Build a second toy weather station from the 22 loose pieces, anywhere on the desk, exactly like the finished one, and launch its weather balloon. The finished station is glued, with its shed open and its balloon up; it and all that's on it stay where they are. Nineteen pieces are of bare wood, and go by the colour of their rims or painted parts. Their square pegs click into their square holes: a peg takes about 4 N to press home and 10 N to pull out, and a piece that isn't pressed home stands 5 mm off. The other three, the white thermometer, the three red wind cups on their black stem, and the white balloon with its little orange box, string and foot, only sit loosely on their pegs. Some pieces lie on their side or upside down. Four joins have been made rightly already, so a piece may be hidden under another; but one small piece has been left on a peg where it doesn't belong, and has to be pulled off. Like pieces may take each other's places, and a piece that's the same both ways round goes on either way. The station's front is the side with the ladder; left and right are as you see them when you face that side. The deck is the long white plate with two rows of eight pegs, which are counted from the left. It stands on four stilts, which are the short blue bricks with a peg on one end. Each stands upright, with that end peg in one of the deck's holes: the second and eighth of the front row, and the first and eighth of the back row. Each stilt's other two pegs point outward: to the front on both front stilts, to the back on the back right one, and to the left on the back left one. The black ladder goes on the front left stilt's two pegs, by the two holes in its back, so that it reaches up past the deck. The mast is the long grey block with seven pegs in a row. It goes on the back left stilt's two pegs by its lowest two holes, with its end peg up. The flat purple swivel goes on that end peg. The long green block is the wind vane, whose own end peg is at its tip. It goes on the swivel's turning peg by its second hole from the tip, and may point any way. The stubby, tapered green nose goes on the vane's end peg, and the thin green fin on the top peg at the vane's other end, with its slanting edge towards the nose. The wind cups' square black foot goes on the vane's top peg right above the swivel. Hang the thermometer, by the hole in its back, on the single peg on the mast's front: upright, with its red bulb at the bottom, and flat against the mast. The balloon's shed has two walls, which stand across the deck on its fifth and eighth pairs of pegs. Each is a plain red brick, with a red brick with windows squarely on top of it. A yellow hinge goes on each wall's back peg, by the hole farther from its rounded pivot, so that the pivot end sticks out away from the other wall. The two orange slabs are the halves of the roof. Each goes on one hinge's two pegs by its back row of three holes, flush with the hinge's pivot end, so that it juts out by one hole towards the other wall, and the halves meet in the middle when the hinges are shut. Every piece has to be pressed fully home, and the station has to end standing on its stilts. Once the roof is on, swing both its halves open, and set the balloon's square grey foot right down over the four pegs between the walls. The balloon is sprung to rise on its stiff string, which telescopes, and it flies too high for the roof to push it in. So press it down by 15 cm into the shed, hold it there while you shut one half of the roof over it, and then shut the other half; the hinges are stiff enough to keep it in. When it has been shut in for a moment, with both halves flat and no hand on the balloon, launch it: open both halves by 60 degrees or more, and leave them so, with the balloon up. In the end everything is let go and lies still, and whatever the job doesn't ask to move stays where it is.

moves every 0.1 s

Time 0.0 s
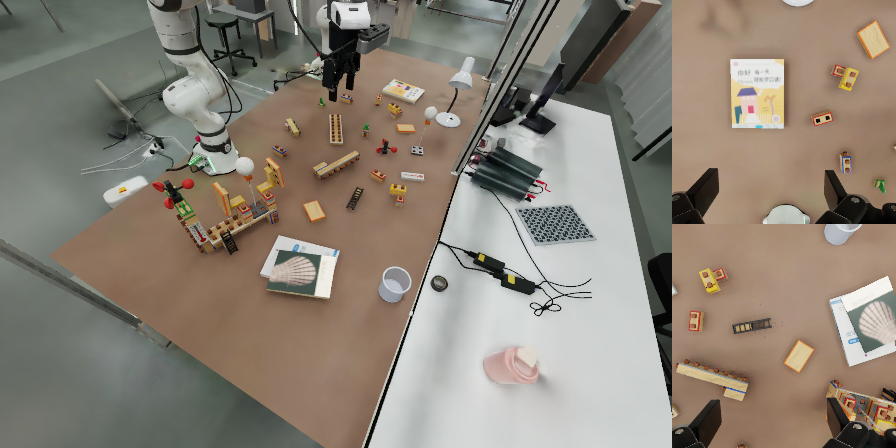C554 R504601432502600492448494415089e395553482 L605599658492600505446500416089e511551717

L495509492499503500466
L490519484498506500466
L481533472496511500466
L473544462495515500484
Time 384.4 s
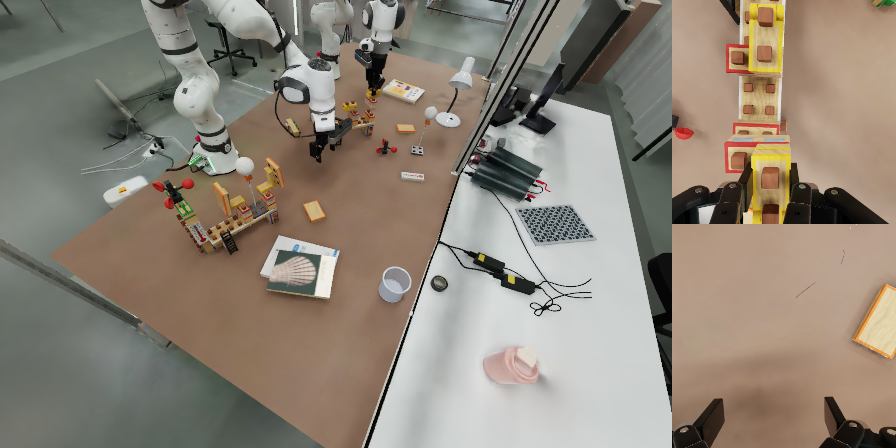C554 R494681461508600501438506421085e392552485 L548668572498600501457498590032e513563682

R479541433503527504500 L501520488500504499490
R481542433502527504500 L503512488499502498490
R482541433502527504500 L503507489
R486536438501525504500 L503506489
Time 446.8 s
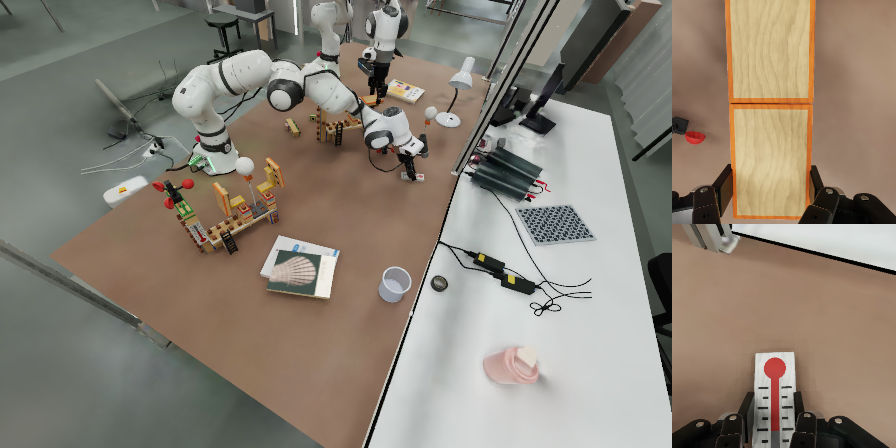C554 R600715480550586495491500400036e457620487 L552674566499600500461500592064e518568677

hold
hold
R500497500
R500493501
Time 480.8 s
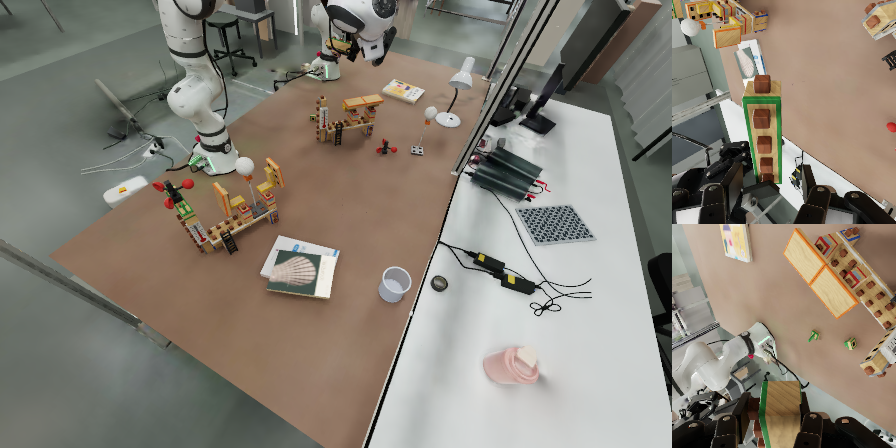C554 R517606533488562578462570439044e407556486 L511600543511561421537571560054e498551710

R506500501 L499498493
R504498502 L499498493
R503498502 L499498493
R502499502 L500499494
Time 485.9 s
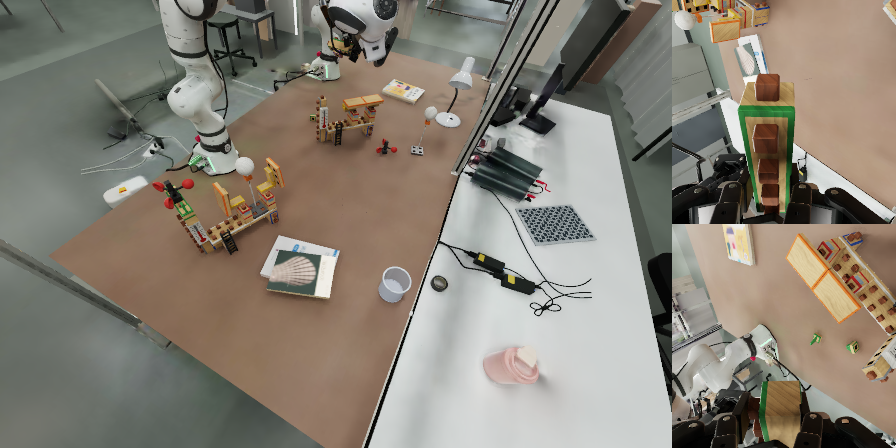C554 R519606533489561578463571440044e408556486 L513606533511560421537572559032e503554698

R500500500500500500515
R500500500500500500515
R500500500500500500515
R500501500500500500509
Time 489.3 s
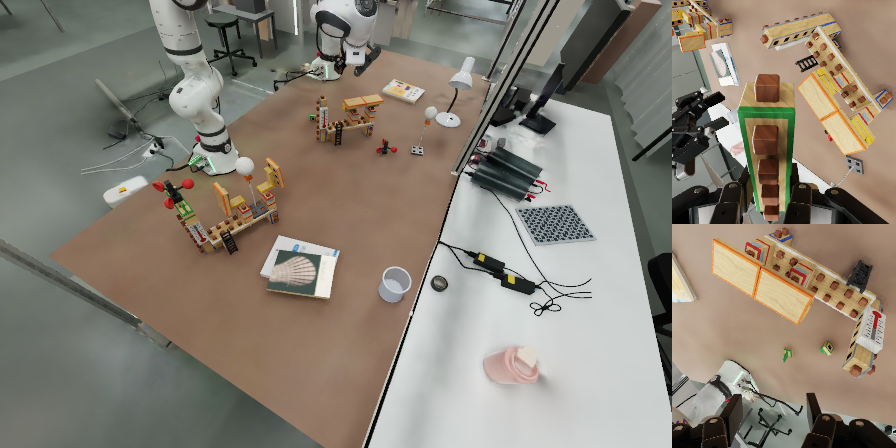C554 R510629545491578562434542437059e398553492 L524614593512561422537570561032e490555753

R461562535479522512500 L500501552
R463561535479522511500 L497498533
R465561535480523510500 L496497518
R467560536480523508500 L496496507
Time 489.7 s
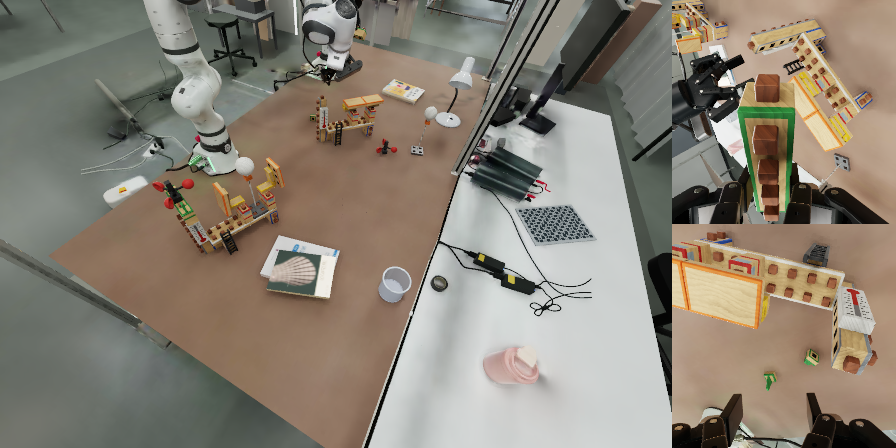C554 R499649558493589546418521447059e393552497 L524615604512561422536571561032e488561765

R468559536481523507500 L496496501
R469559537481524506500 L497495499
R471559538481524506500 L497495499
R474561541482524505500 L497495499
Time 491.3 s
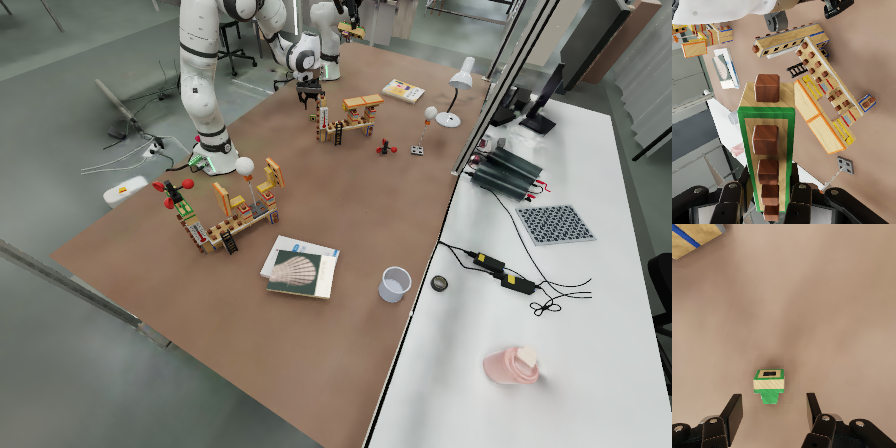C554 R473702589499600501400499505059e415563514 L523614604510560421536572559032e489562767

R508500503
R507501503
R507501503
R507501503
R507501503
R507501502
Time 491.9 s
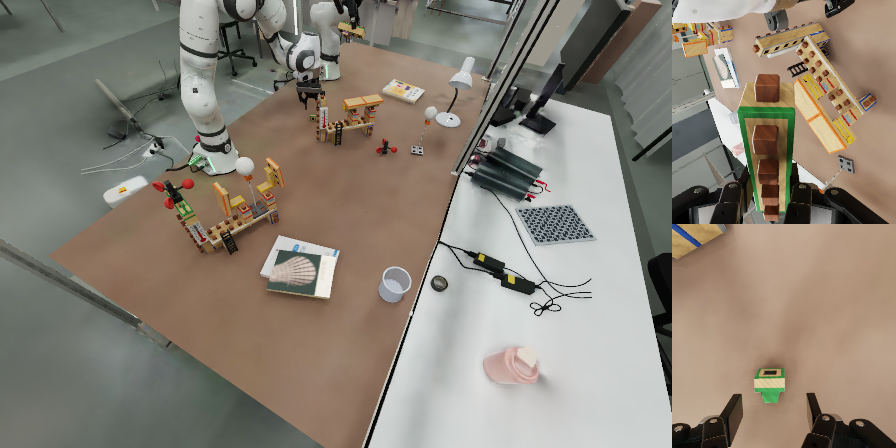C554 R473702589499600501400499505059e415564514 L523613604510560421537572559032e489562767

R507501502
R506502502
R505502502
R505502502
R504502502
R504502502
R504502502
R504502502
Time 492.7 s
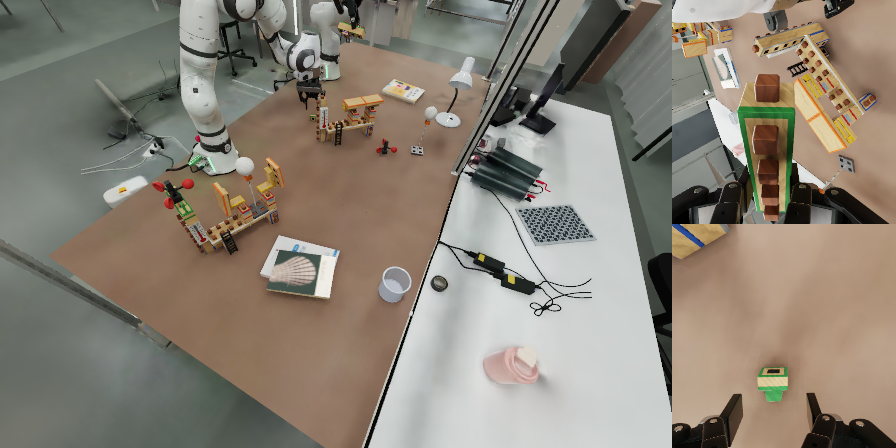C554 R474702589500600501400500506059e415564514 L523613604510560421537572559032e489562767

R504502501
R503502501
R502502501
R502502500
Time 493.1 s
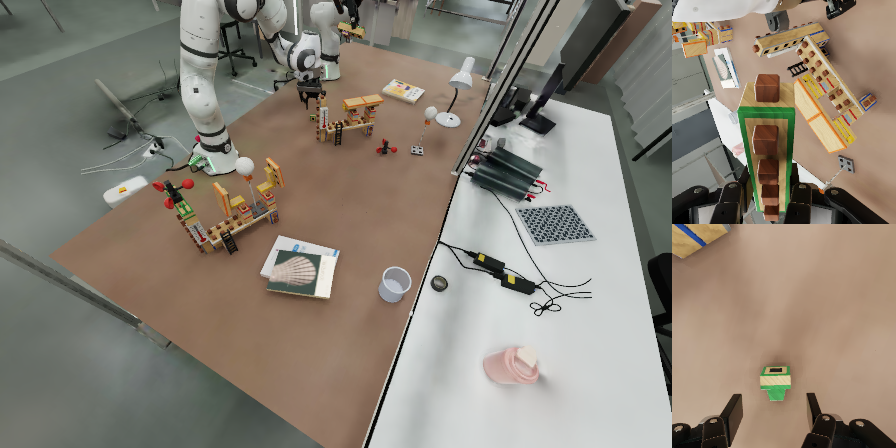C554 R475702590500600500400500506059e415564515 L523613604510560421537572559032e489562767

hold
hold
hold
R500509500
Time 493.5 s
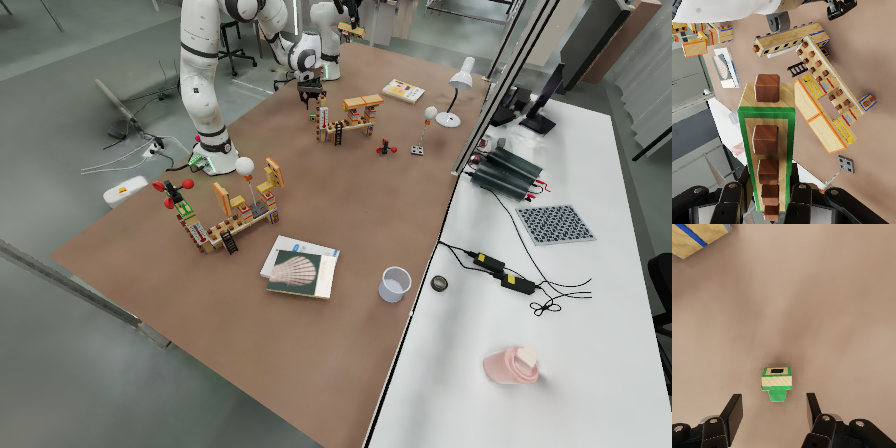C554 R475702589500600499400500506059e416565515 L523613604510560421537572559032e489562767

R501517500
R500524500
R501529502
R502527503
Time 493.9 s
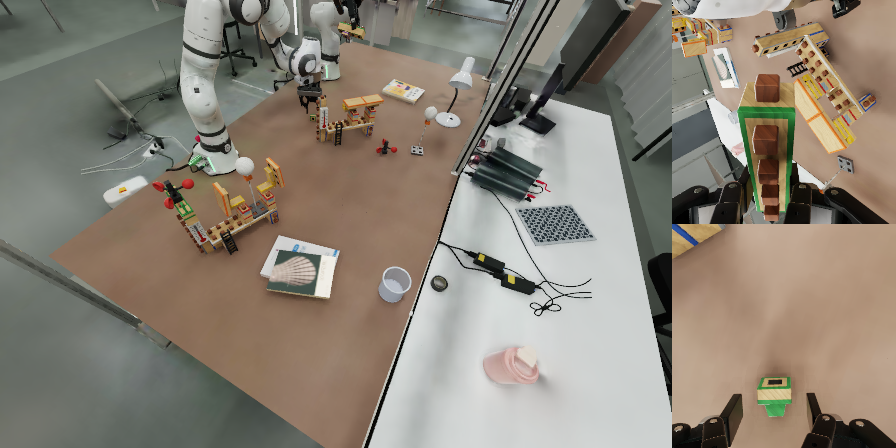C554 R475709588500600498400500506059e418567517 L523614604510560421537572559032e489562766

R502524504
R502518504e504508512
R502512504e499505512
R501507504
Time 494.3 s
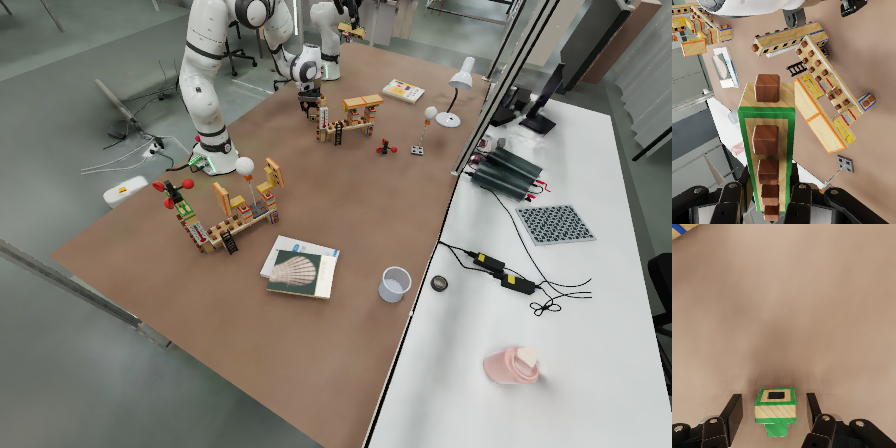C554 R475715588501600497400501507059e421570520 L523614604511560421537572559032e489562766

R499503505
R499500504503500501500
R500499503503500501500
R500499503503500501460
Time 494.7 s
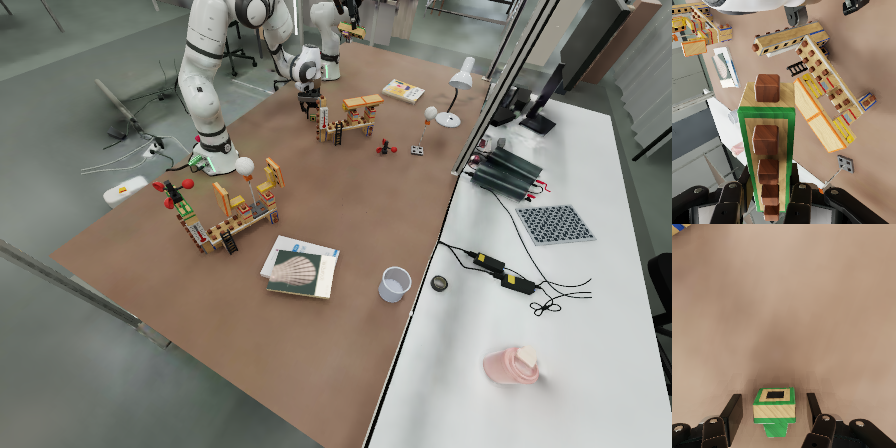C554 R475715589501600497400501506058e420570521 L523613604511560421537572559032e489562766

R499499503503500501460
R499500503503500501460
R499500503503500501460
R499500503503500501469
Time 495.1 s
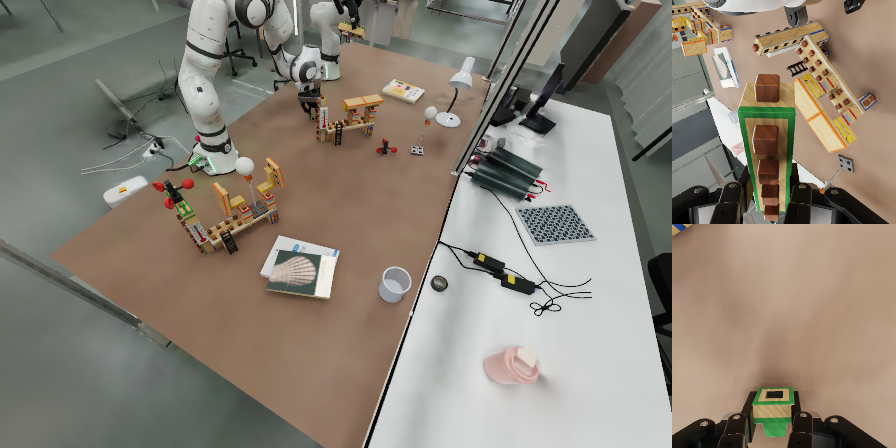C554 R475715589501600497400501506032e420570521 L523613604511560421537572559032e489562766

R499500503503500501469
R499500503503500501469
R498500502
hold
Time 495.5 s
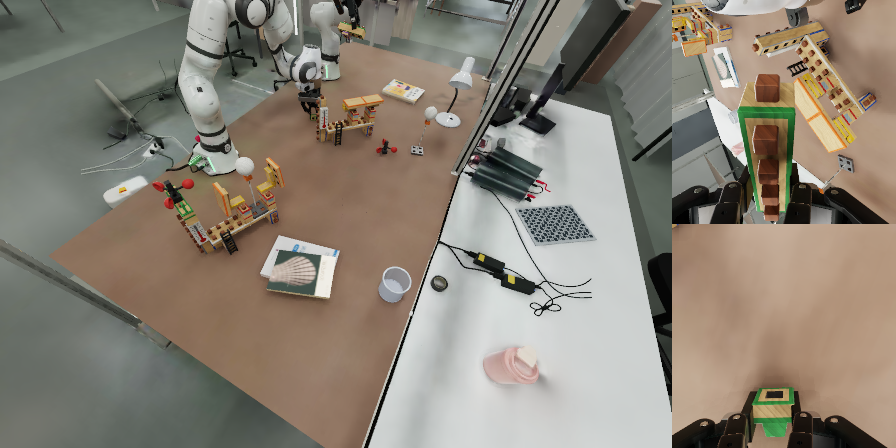C554 R476715590500600499400501507032e421570521 L523613604511560421537572559032e489562766

R498500499
R498500499
R498495499
R498491499
R498484499
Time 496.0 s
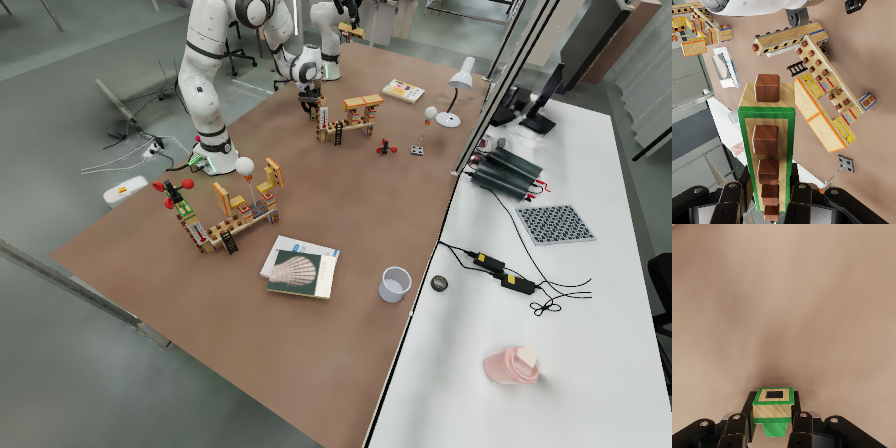C554 R476715590500600499400500507032e420570521 L523613604511560421537572559032e489562766

R498477498
R497471498e480484494
R496468496e478483493
R495471495
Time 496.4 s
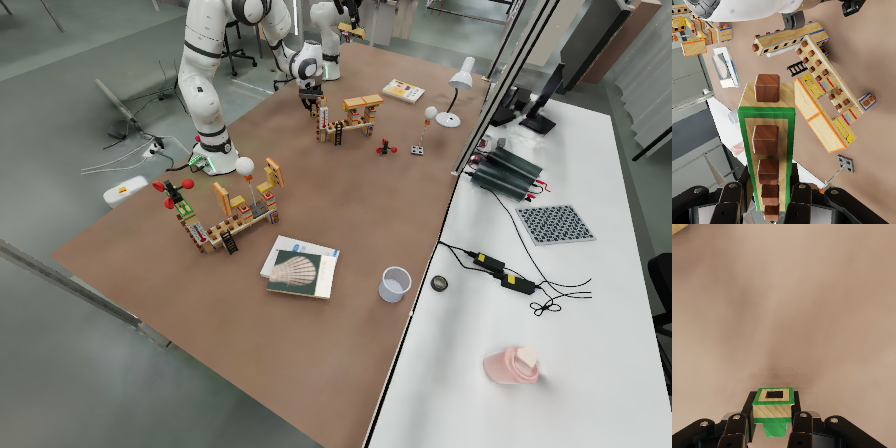C554 R476710591500600501400500507032e418568520 L523613604511560421537572559032e489562766

R494476494
R494483493
R494489492
R494492491
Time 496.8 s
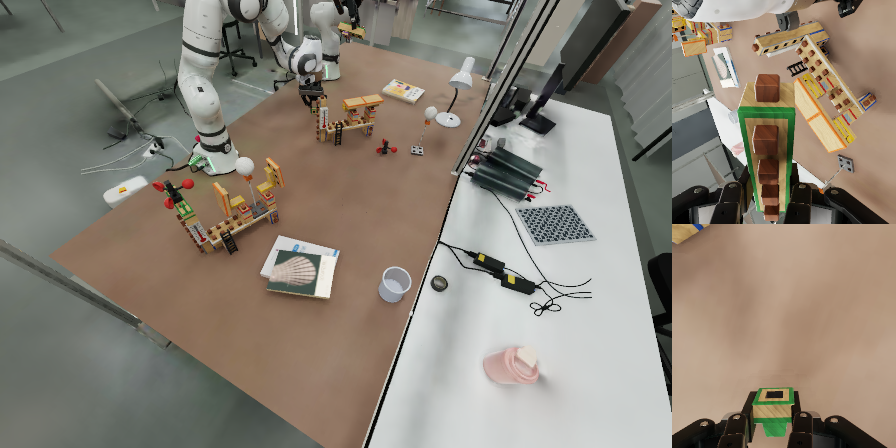C554 R477707591501600501400501507032e416566520 L523613604511560421537572559032e489562766

R494493491
R494493492
R493493492
R493493492
R493493492
R493493492
R493493492
R494493493
R496494495
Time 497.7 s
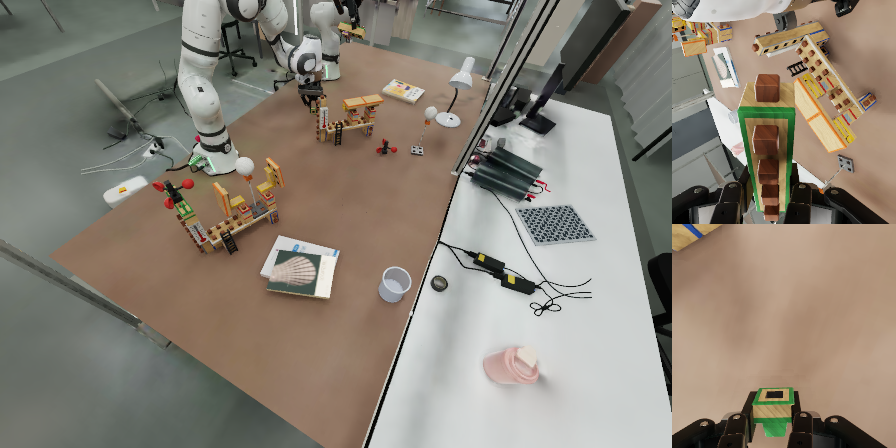C554 R476706590500600500400500507032e415566519 L523613604511560421537572559032e489562766

R497496497
R499499498
hold
hold
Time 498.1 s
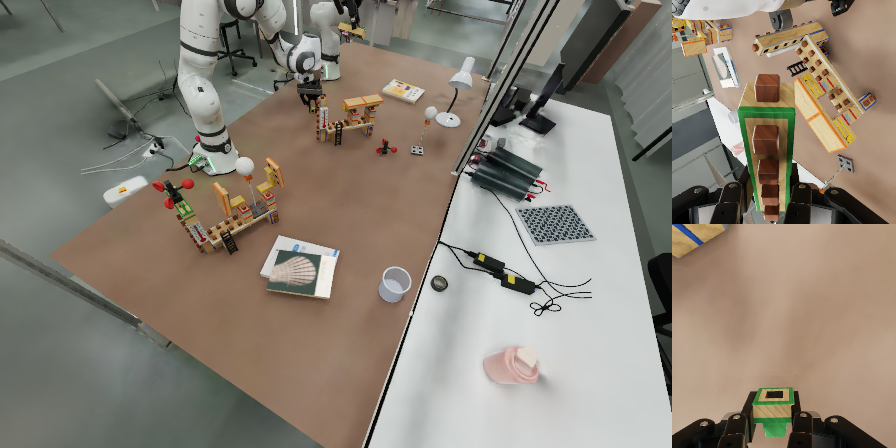C554 R475705589500600499400500506032e414565518 L523613604511560421537572559032e489562766

R501502501
R501501501
R501501501
R501501501
R501501501
R501501501
R501501501
R502488500503501499490 L499494492499498505490
R504475499505502498490 L498488484498496511490
R506453496508503496490 L496478471497494519490
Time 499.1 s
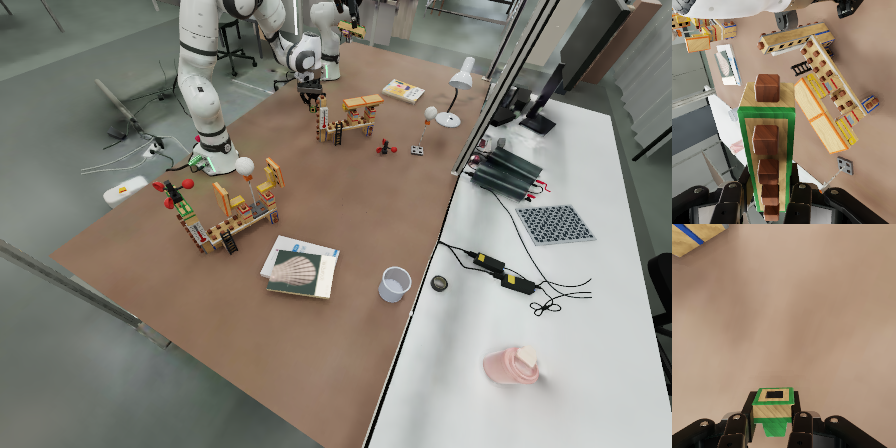C554 R475702590500600502400500508032e411563517 L523611602510560420531574559032e490561765

R507436492510503494490 L494472460496493526490
R506422488512504493490 L491466449495493532490
R505415486513504492490 L489464443495493535490
R504413484513505492490 L488464439495493537490
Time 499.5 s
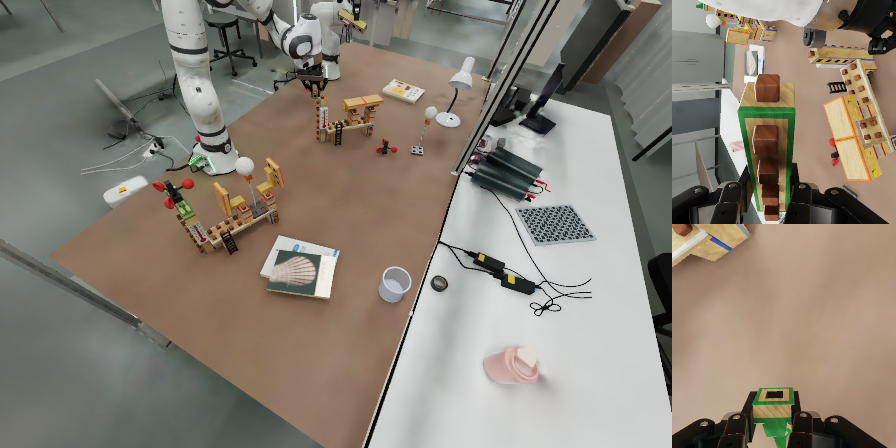C554 R479679589506599515401504512032e399556508 L522601590500557418502582557032e496556756

R503414484513505492490 L489464439496492538490
R503416484513505492490 L489471439497492538490
R504417485513505493490 L490477440498492538490
R505418484513505493490 L490490441499493538490
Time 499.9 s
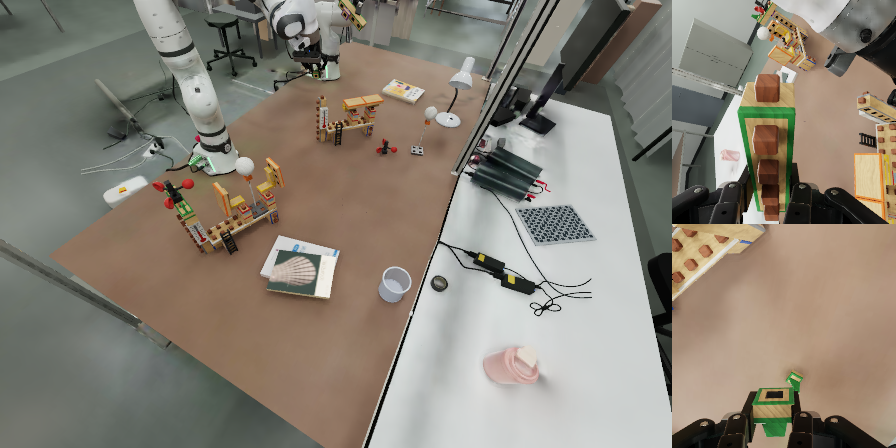C554 R480653586514594530402509518032e381551499 L520592574486551415465577553032e503552741

R506418484513505494490 L491500441500493538490
R507418485513505494490 L491513442501493537490
R507418487513504494490 L492520442501493536490
R508416490513504495490 L493529442501494535490
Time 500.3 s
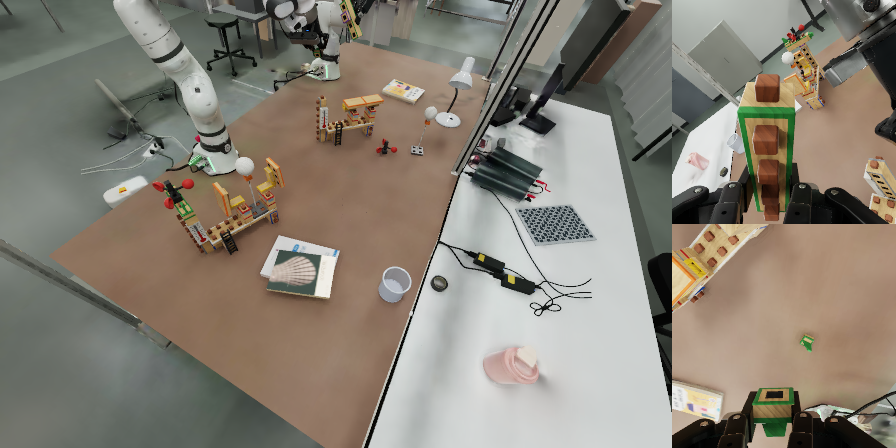C554 R482627582522588543404512525032e367551491 L516596558472544415433555550032e505550724

R508415492514504495490 L495534442502494534490
R509414494514504496490e477504491 L497537443502495533490
R510414494514504496490e481504494 L498537443503495532490
R512415493514504496490 L499534448503495529490
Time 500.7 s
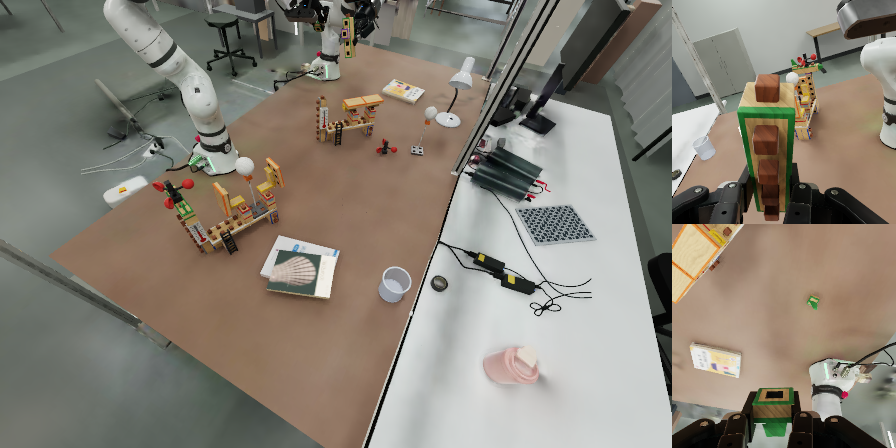C554 R484601580528578555406512531032e359552486 L514607543460535415416524549032e502552706

R514415491514504496490 L501532453503495527490
R518417486515504496490 L503525461503495522490
R523419481515504496490 L505520468503496519490
R534432468516504495490 L506510479501496512490
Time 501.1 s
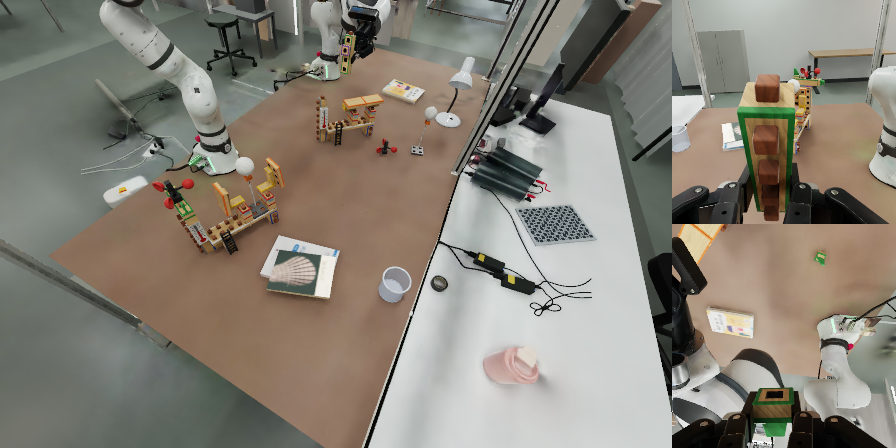C554 R487576575534566567408511537032e356553483 L512617532455529416412502548032e499557691

R543443458517504496490 L506502488500497507490
R553465448517503496490 L506497494499497504490
R558481443516503497490 L505494498499497502490
R562501443515503497490e531493502 L505495499498498502490
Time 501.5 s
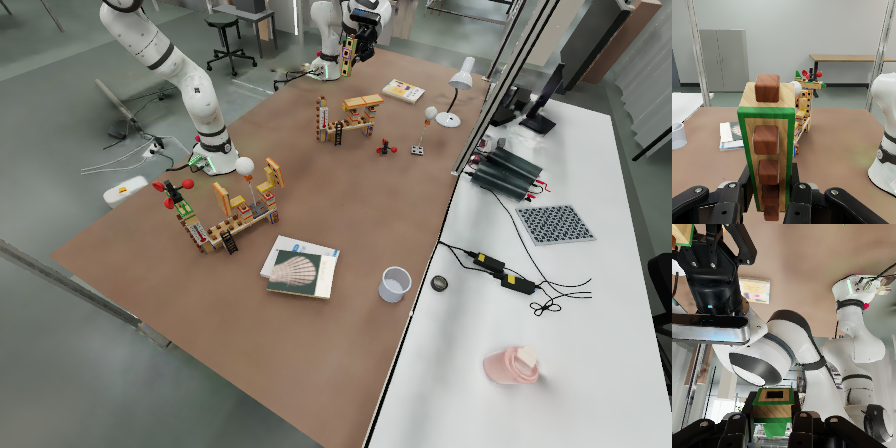C554 R500563558540549578409507542032e358553480 L513617530454528416412499547032e499558688

R564514446515503497490e538492505 L505497500498498502490
R558535457514503498490 L505498501499498501490
R550552465513503498490 L505498500499497501490
R535559477510502499490 L504499500499497501490
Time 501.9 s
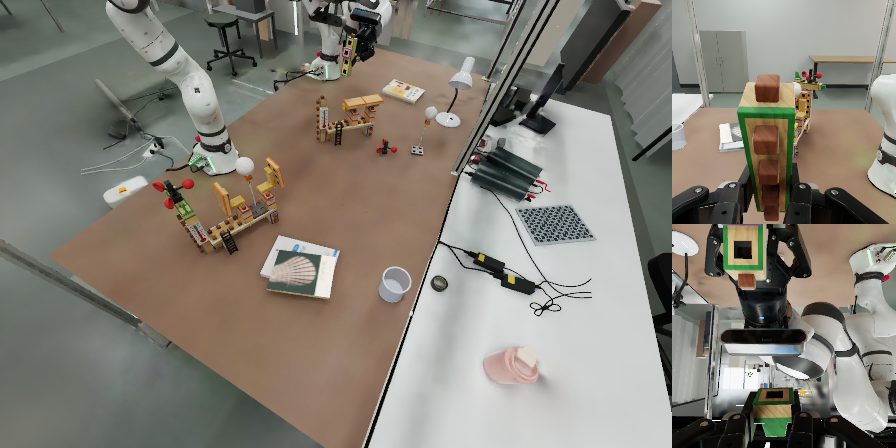C554 R514571543543533584411503545032e365552479 L513617530454528416412499547032e499558688

R523560486507502500490 L504499500499497501490
R512549493504501500490 L504499500499497501490
R506540495 L504499500499497501490
R504525497 L504499500499497501490
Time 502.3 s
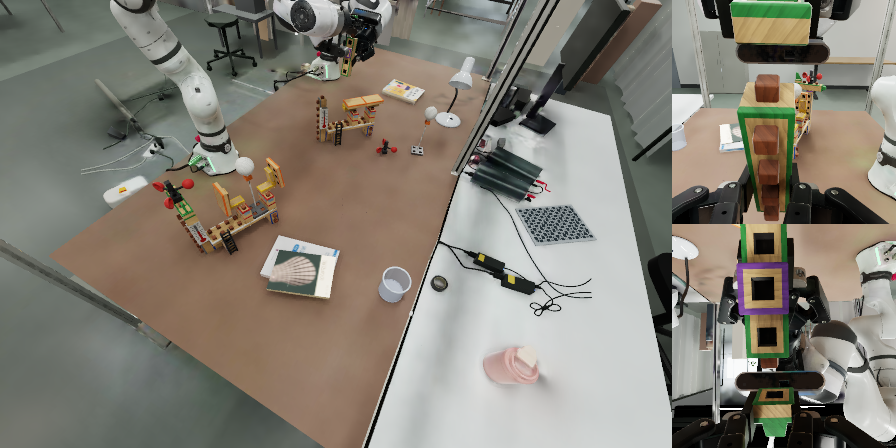C554 R517586540544527586411501546032e369551479 L513616530454527415412498547032e499558688

R505513499 L504499501
R506506500 L503500501
R506503501 L502501502
R506503501 L501501502
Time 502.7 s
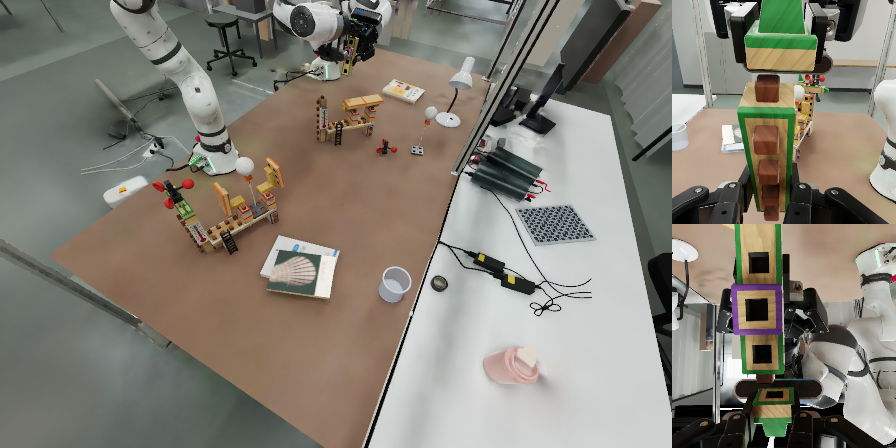C554 R517588540544527586411500546032e369551479 L514616529455526415411498546032e499558688

R506503501 L501501502
R506503501 L501501502
R506503501 L501501502
R507503500 L500501502
R507503500 L499501502
R506502500 L499501502
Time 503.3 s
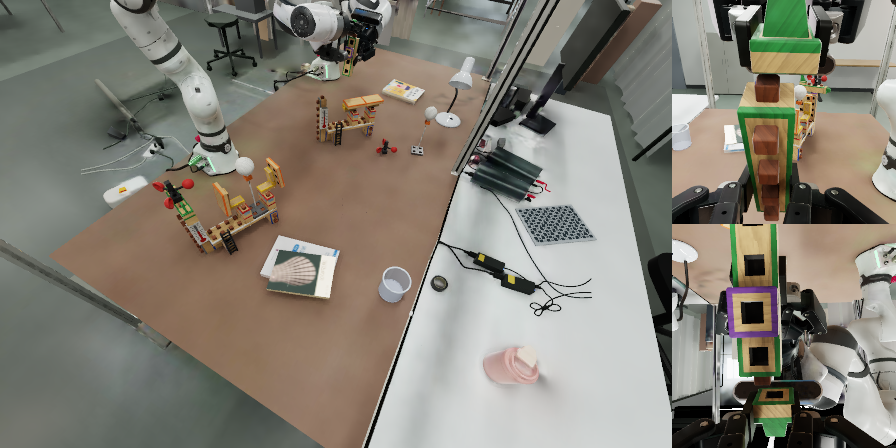C554 R517588540544527586411500546032e370551479 L514616529456526414411498545032e499558688

R506501500 L498501502
R506500500 L498501502
R506500500 L498501503
R506500500 L499501503
R505500500 L499501503
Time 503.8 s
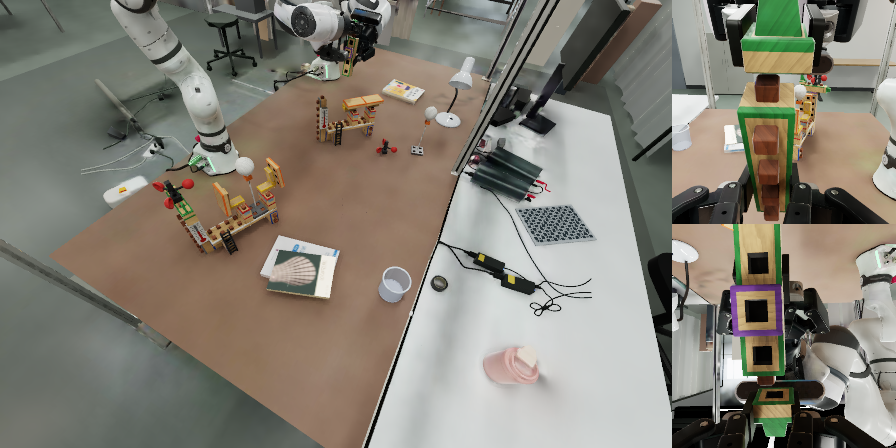C554 R518588540544527585411500546032e370551480 L514616529456527414411499545032e499558688

R504501500 L499500502
R503501500 L499500502
L499500502
L499500502
